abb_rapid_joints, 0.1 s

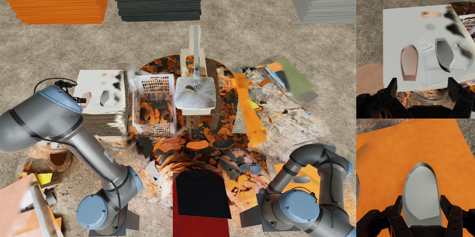R joints -127 -206 -100 58 62 54, 97 -790 -505, -4 -58 -82, -99 13 -4, 68. L joints -46 -120 -113 -14 64 45, 630 642 55, 56 -7 -83, -13 -99 0, 88. Camera -94 46 1073, 49 1 -87, -2 -100 -2
T_ROB_R: MoveAbsJ [-127.4,-206.4,-100.2,58.4,61.5,54.0], vmax, fine, tool0;
T_ROB_R: g_MoveTo 68.1;
T_ROB_L: MoveAbsJ [-46.4,-119.7,-113.0,-14.0,64.0,44.7], vmax, fine, tool0;
T_ROB_L: g_MoveTo 87.6;

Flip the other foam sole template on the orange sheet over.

T_ROB_R: MoveAbsJ [-128.3,-207.2,-97.9,56.3,63.2,53.1], vmax, fine, tool0;
T_ROB_R: g_MoveTo 34.2;
